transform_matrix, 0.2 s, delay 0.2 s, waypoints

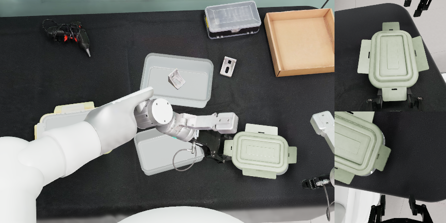R 308 -360 84, 18 4 -98, 23 -97 0, 45. L 410 -151 50, -14 -75 -64, -98 18 0, 44. Camera 107 14 1055, 38 -1 -93, -4 -100 0
right matrix: 0.957 0.227 0.179 0.308 0.223 -0.974 0.039 -0.360 0.183 0.002 -0.983 0.084; gripper: 0.045
left matrix: -0.118 -0.984 -0.137 0.410 -0.631 0.181 -0.754 -0.151 0.767 -0.003 -0.642 0.050; gripper: 0.044

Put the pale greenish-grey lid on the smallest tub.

right matrix: 0.959 0.225 0.171 0.309 0.221 -0.974 0.043 -0.360 0.176 -0.003 -0.984 0.084; gripper: 0.046
left matrix: -0.118 -0.983 -0.140 0.409 -0.631 0.183 -0.754 -0.153 0.767 -0.001 -0.642 0.049; gripper: 0.058
